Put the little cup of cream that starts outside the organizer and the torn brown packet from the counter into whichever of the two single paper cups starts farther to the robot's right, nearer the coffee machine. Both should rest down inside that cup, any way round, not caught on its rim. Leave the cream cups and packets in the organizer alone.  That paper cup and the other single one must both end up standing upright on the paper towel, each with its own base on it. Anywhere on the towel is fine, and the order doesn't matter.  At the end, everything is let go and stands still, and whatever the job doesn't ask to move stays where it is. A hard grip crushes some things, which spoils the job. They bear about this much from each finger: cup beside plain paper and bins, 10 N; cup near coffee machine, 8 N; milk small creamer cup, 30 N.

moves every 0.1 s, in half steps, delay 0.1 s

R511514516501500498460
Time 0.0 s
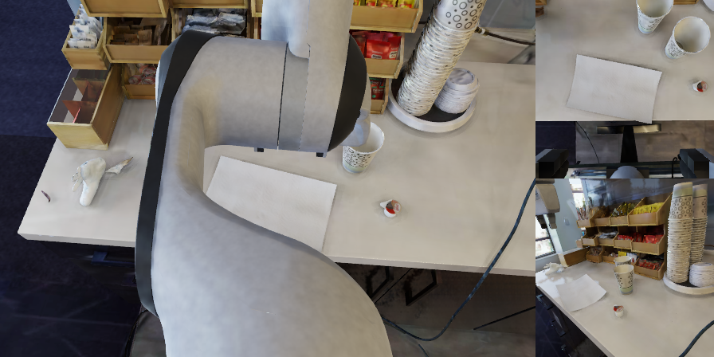C561 R510626333498600500600502493078e503567213

R521528528505500496460
R535546546506500495463
R548564556508500493485
R546562549505498494506
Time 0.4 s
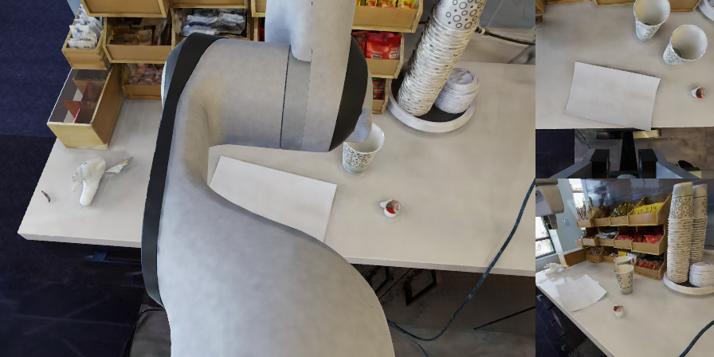C561 R513628338499600505600501492023e503566216

R549566551505496494500
R549566554506496492500
R553570557507496490500
R555574561507496490500
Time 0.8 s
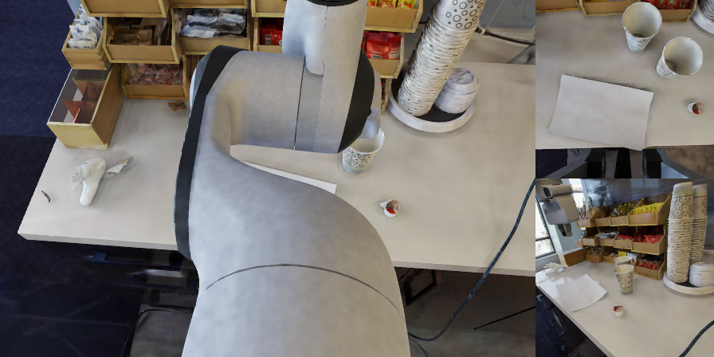C561 R519636346502600509600499491025e503562224

R555578561507496490500
R556578562507496490500
R542560544503496492500
R542560544503496492500
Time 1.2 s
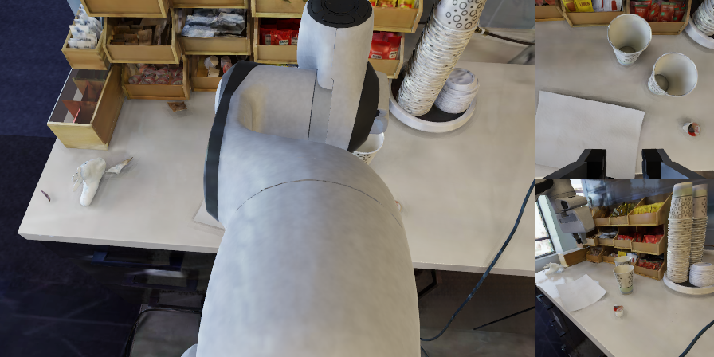C561 R526646354505599514600496491025e504560234

R544560548506496492500
R548562556507496490500
R553570559507496490500
R550572560506496492500
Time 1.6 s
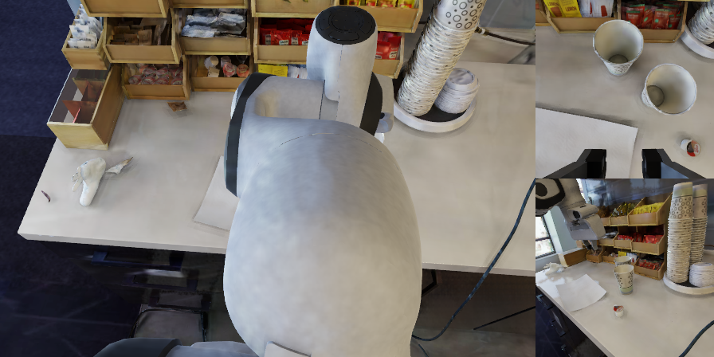C561 R531653361508598519599493491025e506558244

R545564553503496492500
R541558548503494492500
R535550543503494492500
R531542538502496494500
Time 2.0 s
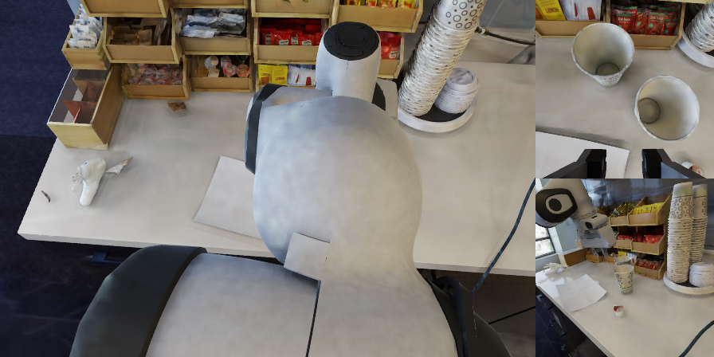C561 R536661367510597522599491491025e508558255

R527536530502496494500
R520526523501496496500
R518524519501496496500
R516524515
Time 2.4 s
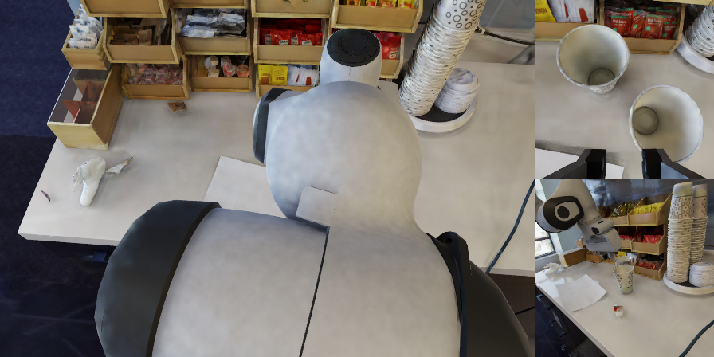C561 R539664370511597523599491491025e509558260

R516524515501496496500
R518526513501496496500
R519528514501496496500
R518526513501496496500
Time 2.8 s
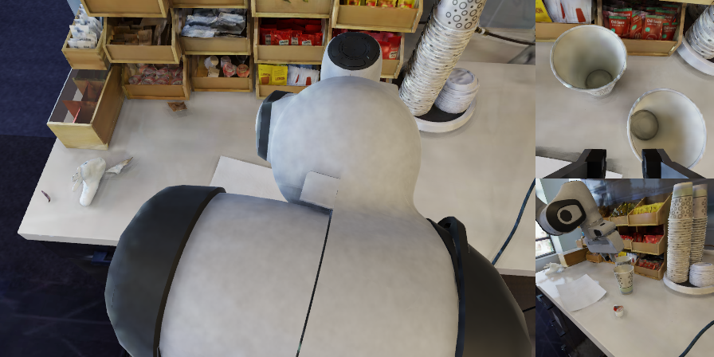C561 R540666372512596525599490491025e509558263

R514520511499496494500
R511516508498496496500
R510512507
R508510506
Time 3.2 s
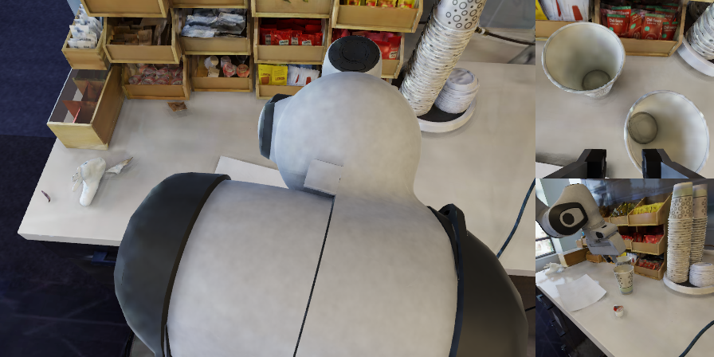C561 R540668373512596525599489491025e510559265

R509510504
R508508503
R508506503
R503504502
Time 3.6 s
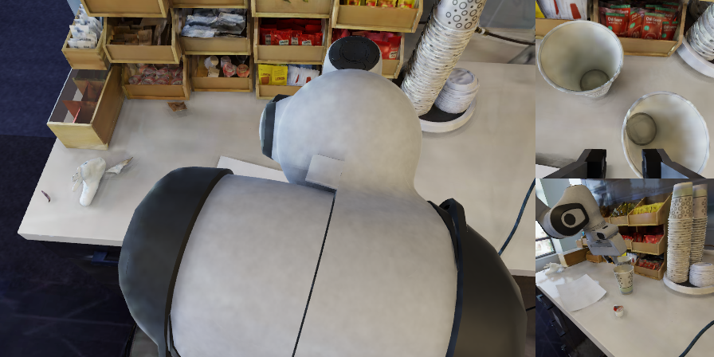C561 R541669373513596524599488492025e510559266

hold
hold
hold
hold
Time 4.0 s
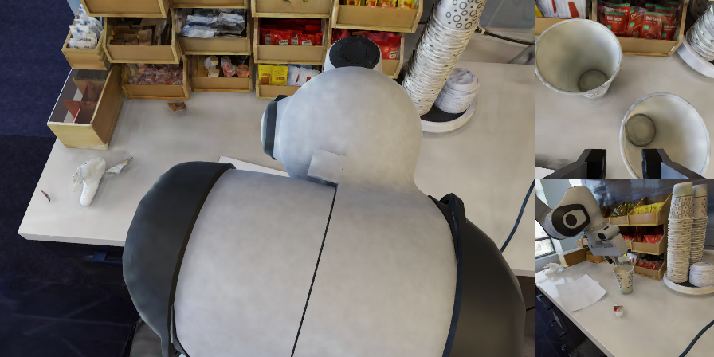C561 R541669373513596524599488493025e510559267

R502512504
R505526506
R505528506
R507534508
R506532509
R506530509
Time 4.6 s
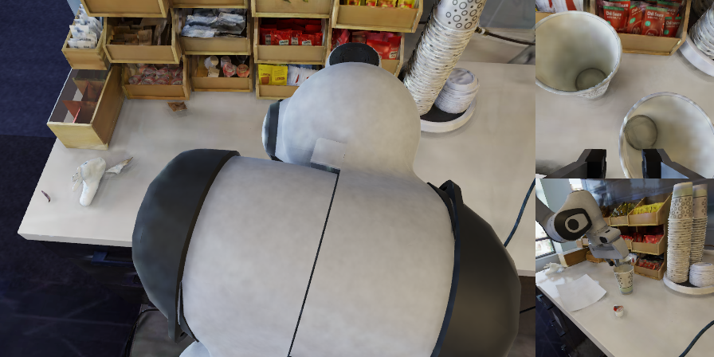C561 R542673374513596524599488493025e511560270

R504526508
R504524508
R504522508
R504520508
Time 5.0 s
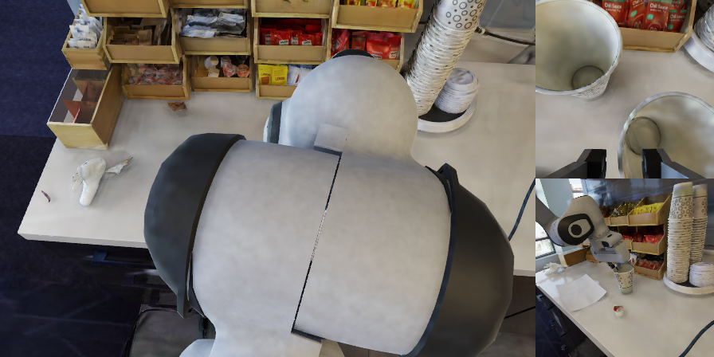C561 R542677375513596524599488493025e512561274

R504520508
R504514505
R504510505
R503504502
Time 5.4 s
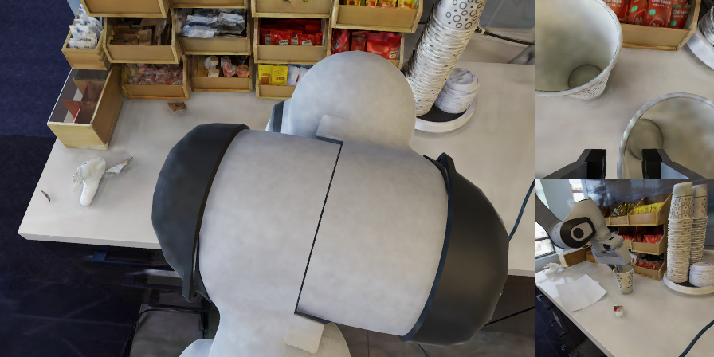C561 R543679376513596524599488493025e512562276

hold
hold
hold
R500500500500500500481
R500502500500500500481
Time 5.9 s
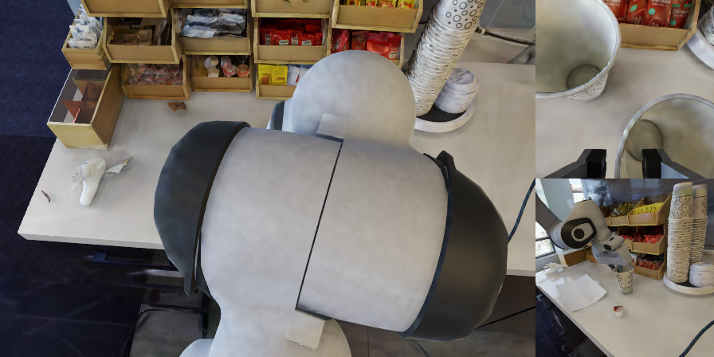C561 R543679376513596524599488493014e512562276

R500502500500500500492
R500502500500500500505
hold
hold
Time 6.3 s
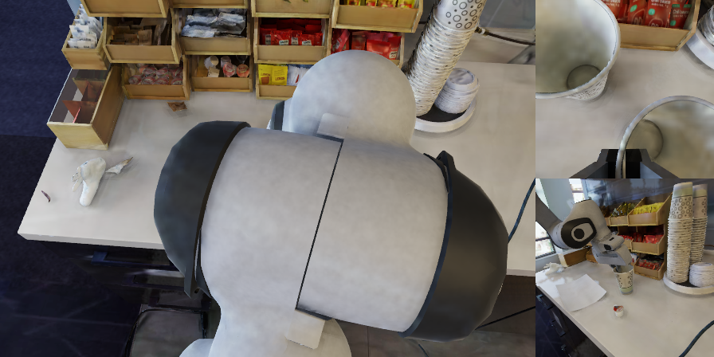C561 R543679376513596524599488493002e512562276

R500486500
R500468500
R500450500
R498434496
R496442492
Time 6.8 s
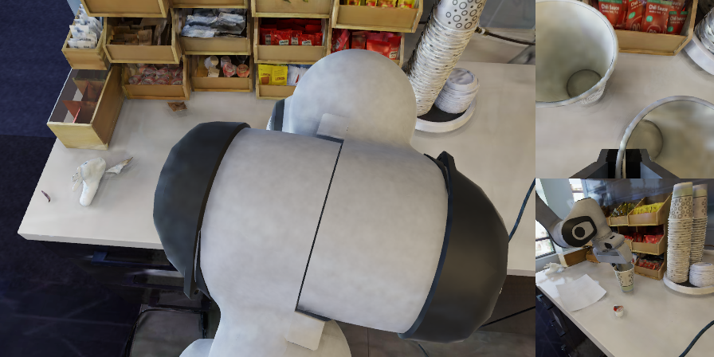C561 R544676377514596525599488493002e512561275

R494456488
R494472485
R494484485
R492488487
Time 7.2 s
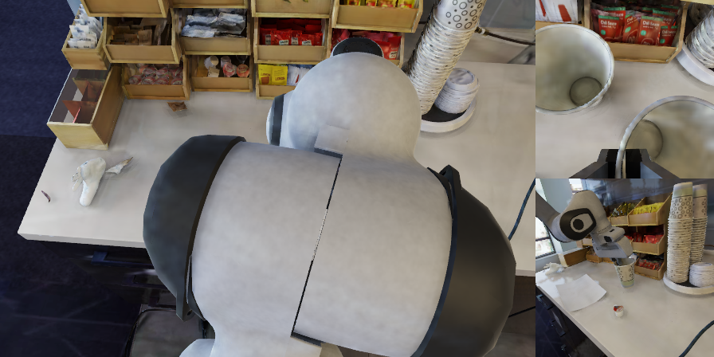C561 R544672377514596525599487493002e511560272

R492488487
R493490490
R493494492
R492498494
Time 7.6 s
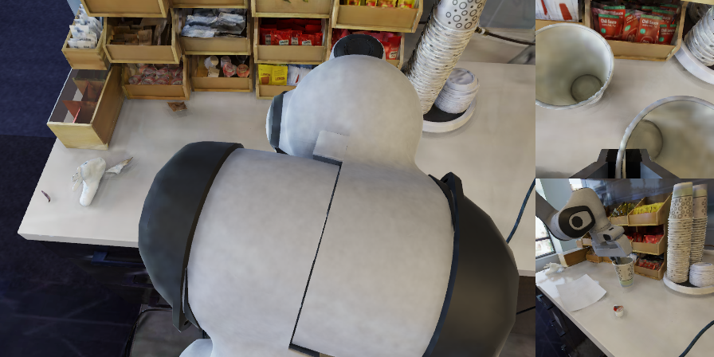C561 R544671376514596524599487493002e511560271

R492502497
R494504498
R496504502
hold
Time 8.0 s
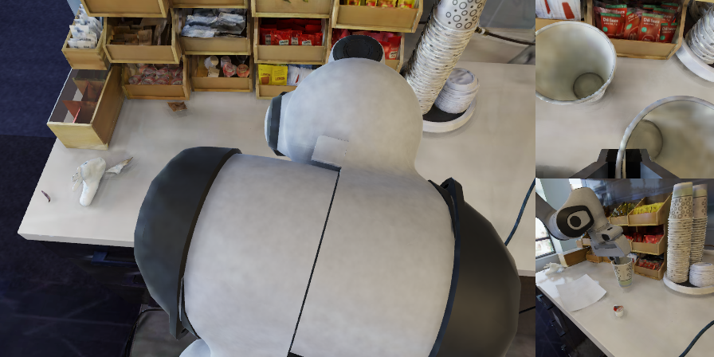C561 R543671375513596524599488493002e511560270

hold
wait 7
R486496489
R471492476
R451490456
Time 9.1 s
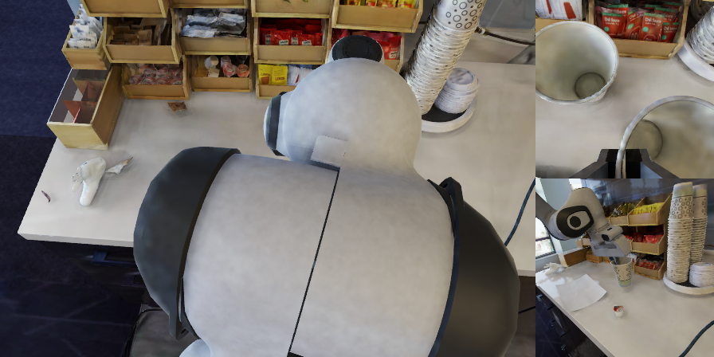C561 R542671375513596524599488493002e510560269

R435486437
R441484439
R438484429
R436486425
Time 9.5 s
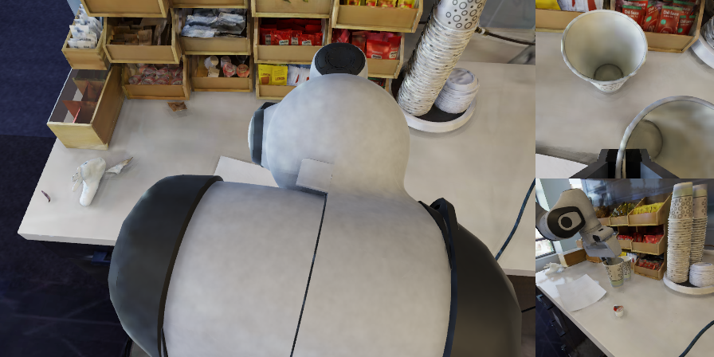C561 R533670370511596524599490494002e508558262

R431488419
R449490435
R447492433501504496500
R445496429501504496500
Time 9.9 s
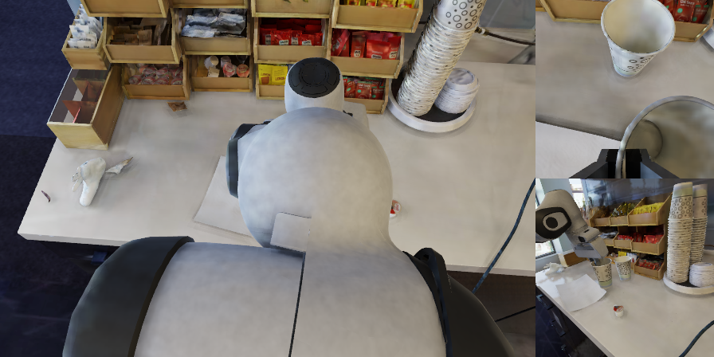C561 R524670362511596525599490495002e506558253

R445498429501504496500
R442504427501504496500
R447506433501504496500
R454508438501504496500
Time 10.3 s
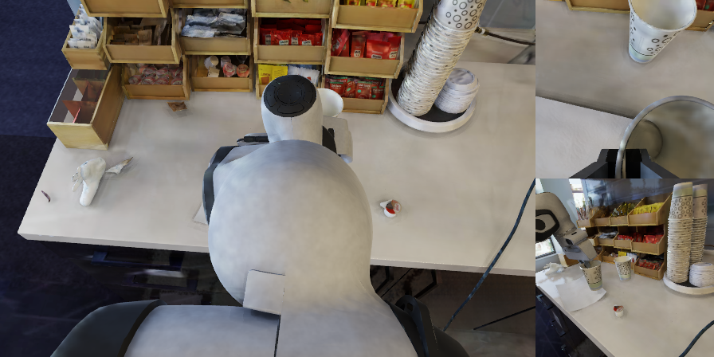C561 R515671354511596524599490495002e504558246

R471506456501504496500
R481512466501506496500
R489516474502506497500
R491522478502504497500
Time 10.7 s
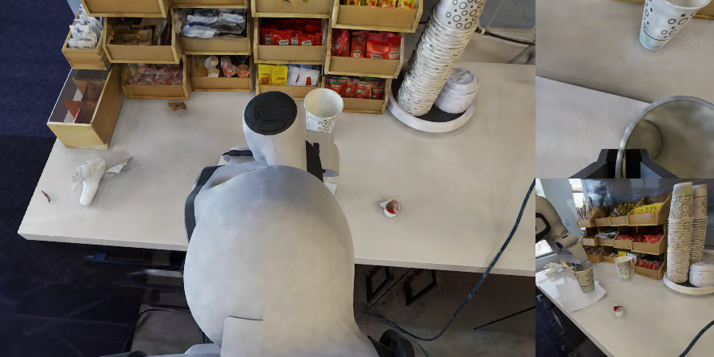C561 R511673349511597524599490494002e502558242

R493522482504504495500
R495518486501504496500
R499518492
R504520495
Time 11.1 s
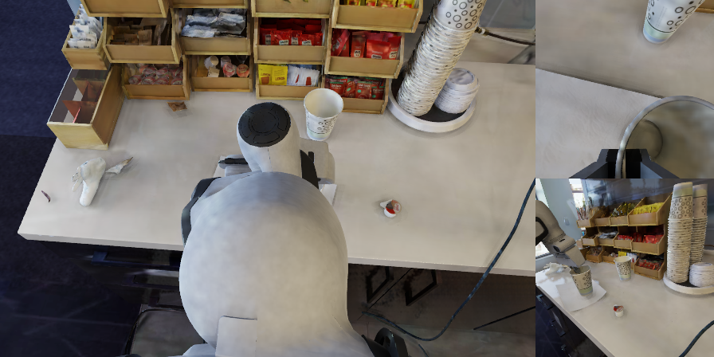C561 R509675347511596524599490494002e502558242

R505524496
R505526496
R504522498
R506516499
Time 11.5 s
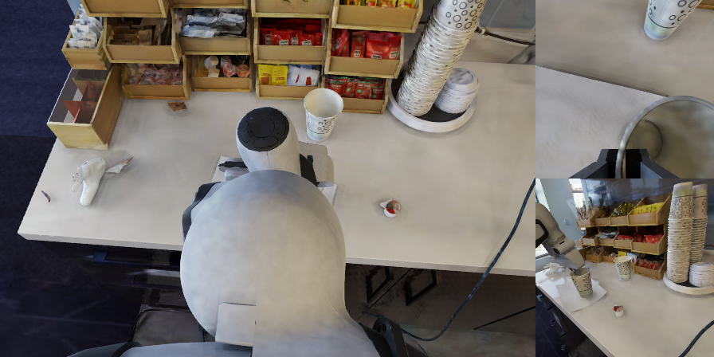C561 R509677346512596524599490494002e502558244

R504512501
R504508501
R504506501
R504506501
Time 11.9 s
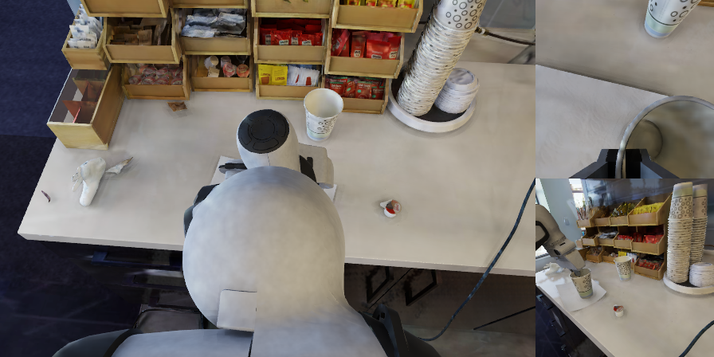C561 R509678346512596524599489494002e502558245

R503506500
R503504500
hold
hold
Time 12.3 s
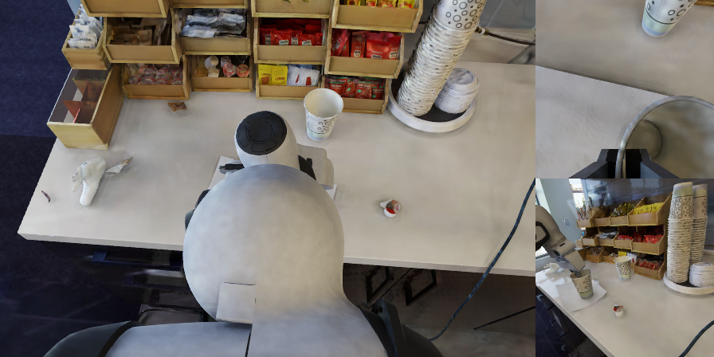C561 R510679346513596524599488492002e502558246

hold
hold
R500500500501500498540
R500500500501500498540
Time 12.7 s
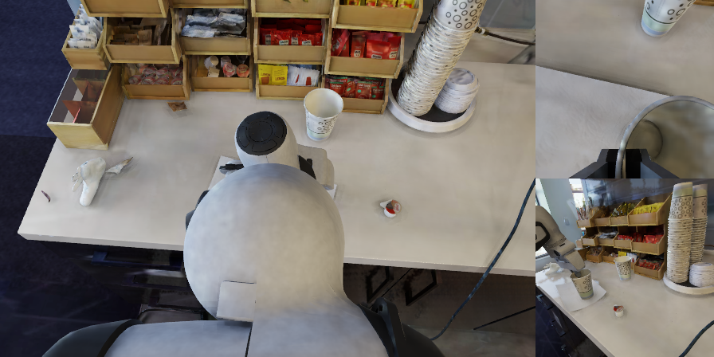C561 R510679346513596524599488492015e502558246

R500500500500500500538
R498500499500500500517
R498500499502500501506
hold
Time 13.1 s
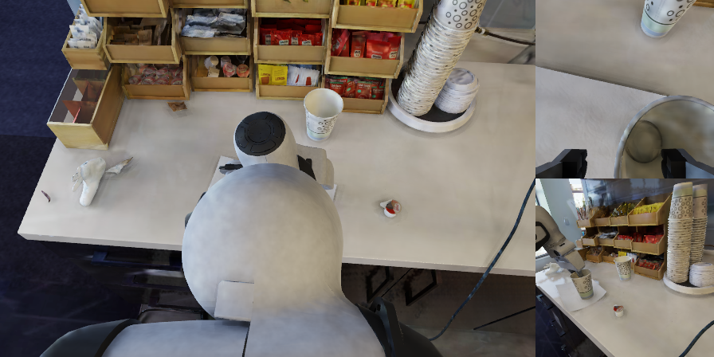C561 R510679346514596524599488492052e501558246

hold
hold
R498478493
R494456488
R479430492502496501500
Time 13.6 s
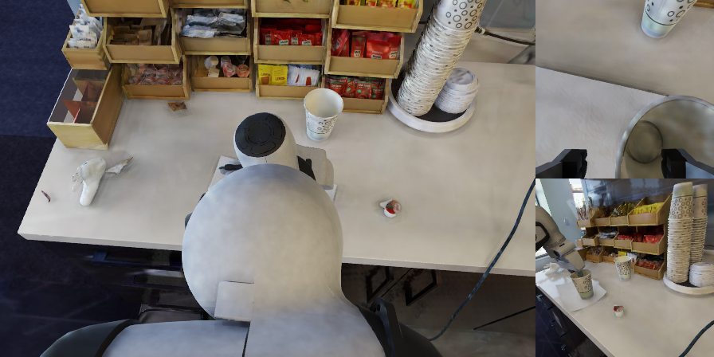C561 R510678346514596525599488492052e501558244

R464410495506494502500
R445424517509490502500
R432446534510488503500
R428470546509488504500
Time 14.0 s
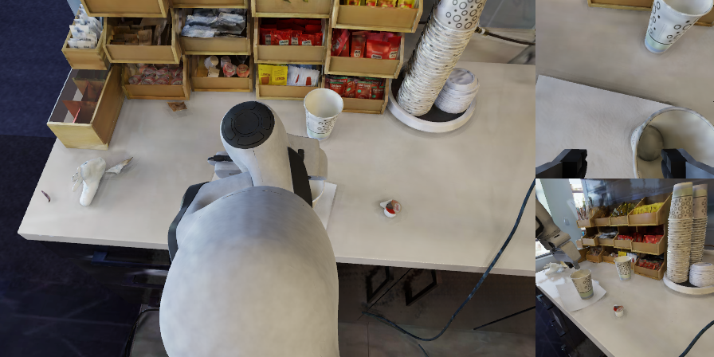C561 R504668348513594531599488495052e501559238

R424492558508488506500
R420504570510490507500
R418516576510490507500
R440516560505494506500
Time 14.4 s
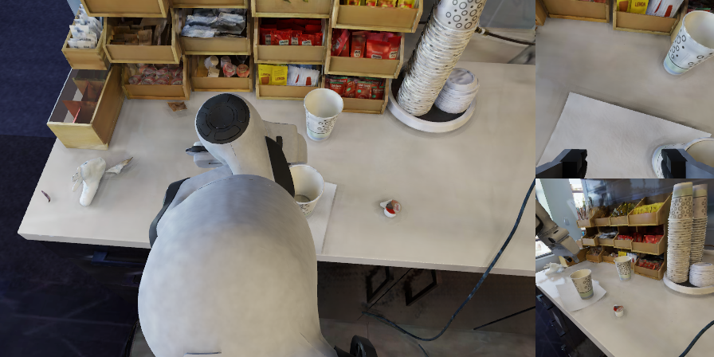C561 R493667355509592538600490500052e500558242

R445520564506492505500
R446520569508492503500
R439520579509490504500
R452518564506494505500
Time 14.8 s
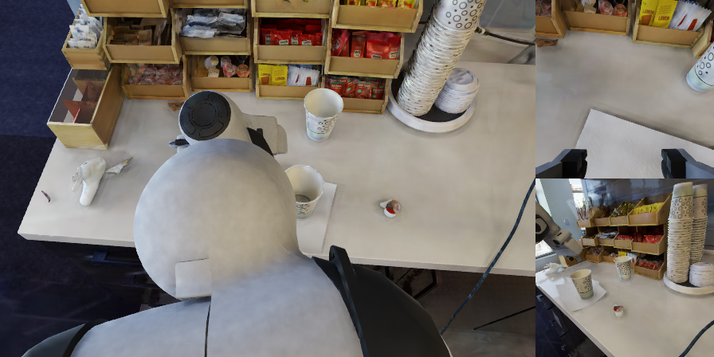C561 R484669363506590542600492504052e499558253

R450520567506494505500
R446522572509492504500
R438524581511492506500
R453518567508494506500
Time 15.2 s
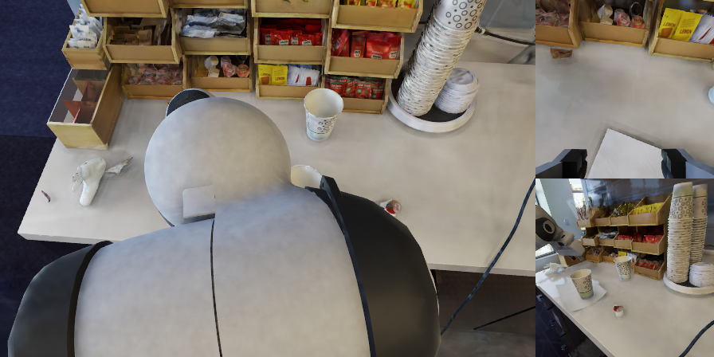C561 R476672370503588547599492508052e500559264

R451522573507494508500
R444522578510492507500
R436524587512492507500
R451520573508494506500
